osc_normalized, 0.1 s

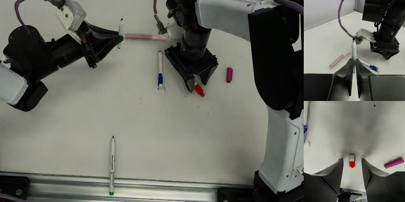R 298 -161 19, 2 0 -100, 57 -82 1, 40. L 340 35 141, 59 -81 6, -81 -58 8, 8. Camera -99 -65 704, 44 2 -90, 5 -100 1

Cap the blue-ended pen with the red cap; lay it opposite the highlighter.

[0.000, 0.000, 0.000, 0.000, 0.000, 0.000, 0.08, 0.000, 0.000, 0.000, 0.000, 0.000, 0.000, 1.00]
